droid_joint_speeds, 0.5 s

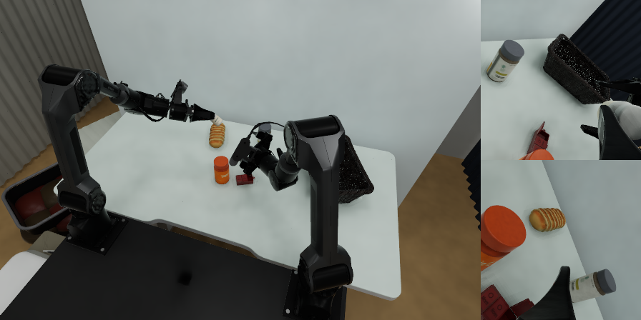R joints 29 118 -41 -12 -54 -50, 391 -17 186, 73 60 -32, 58 -31 75, 79. L joints 0 104 -53 -95 60 93, 392 118 274, 43 -86 -28, -59 -50 63, 26. Camera -296 -210 846, 67 22 -72, 31 -95 1

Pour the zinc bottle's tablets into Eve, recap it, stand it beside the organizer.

[-0.29, -0.07, -0.15, -0.93, -0.17, 0.94, 0.19, -0.08, 0.08, -0.04, -0.06, 0.11, 0.38, 0.84]
